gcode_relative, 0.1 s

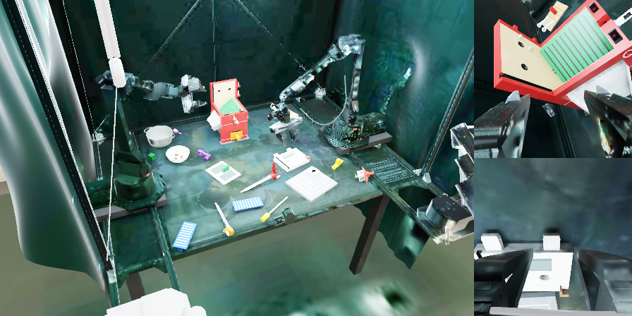R 40 -199 42, -25 -5 -97, 19 -98 0, 40. L 276 109 209, 16 -89 -43, -73 18 -66, 55. Camera -1021 484 936, 73 -30 -62, -38 -93 0

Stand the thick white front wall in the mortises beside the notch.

T1 G91 G1 X-0.5 Y0.4 Z-1.7 A0.0 B0.0 C0.0 S40.9
